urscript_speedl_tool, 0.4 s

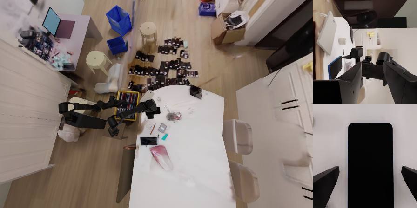R -32 1143 220, 37 93 5, 13 1 -99, 85. L -305 1032 283, 96 0 27, 0 -100 -1, 30. Camera 1182, 1 97 24, 100 -1 0

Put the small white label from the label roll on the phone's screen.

speedl(in_tool([0.011, 0.000, -0.026, 0.00, 0.00, 0.00]), a=5) # right
rq_move(1) # right
speedl(in_tool([0.000, 0.000, 0.000, 0.00, 0.00, 0.00]), a=5) # left
rq_move(165) # left
